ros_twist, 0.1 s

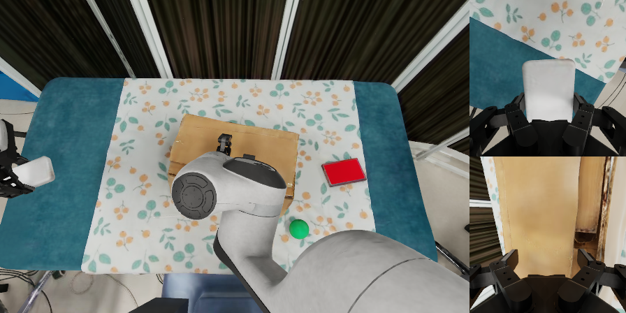R 488 26 201, 49 -8 -87, -86 13 -49, 85. L 414 516 242, 0 0 -100, -90 -43 0, 66. Camera 256 -13 839, 36 2 -93, 4 -100 -1

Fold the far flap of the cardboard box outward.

right_twist: {linear: {x: 0.015, y: -0.010, z: -0.010}, angular: {x: 0.00, y: 0.00, z: 0.00}}
right_gripper: {position: 0.085}
left_twist: {linear: {x: 0.000, y: 0.000, z: 0.000}, angular: {x: 0.00, y: 0.00, z: 0.00}}
left_gripper: {position: 0.026}
